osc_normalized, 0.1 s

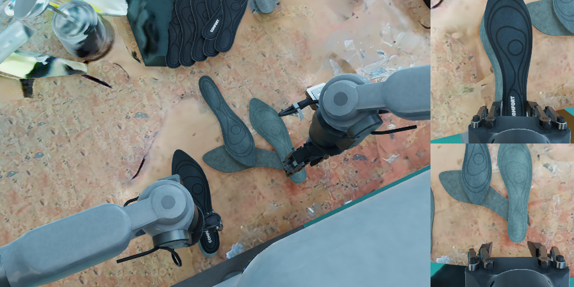R 215 -224 86, -13 19 -97, 0 -98 -19, 64. L 180 16 69, -12 -17 -98, -16 -97 19, 42. Camera 122 25 1130, 21 -10 -97, -42 -91 0

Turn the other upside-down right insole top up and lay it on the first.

[0.003, -0.002, -0.006, -0.013, -0.003, -0.001, -0.46, -0.002, 0.002, -0.004, 0.015, 0.001, -0.002, 0.53]
